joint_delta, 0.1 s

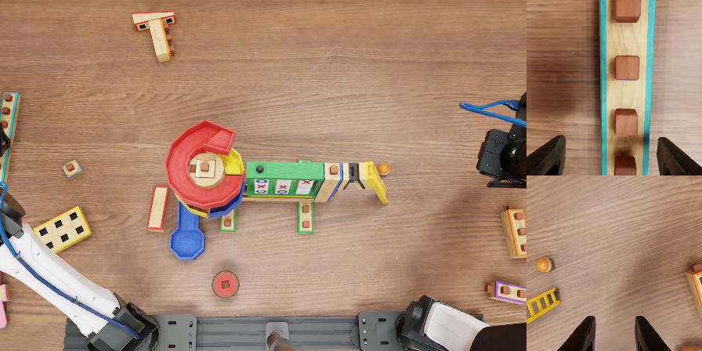R joints -21 78 74 -69 -2 -3, 271 -355 220, 28 -9 -96, -32 -95 -1, 25. L joints 45 138 111 -51 11 44, 384 592 35, 28 1 -96, 1 -100 -1, 56. Camera 26 42 910, 31 -2 -95, -1 -100 2

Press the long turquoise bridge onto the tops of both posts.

R500500500500500500501 L496505482511499490499
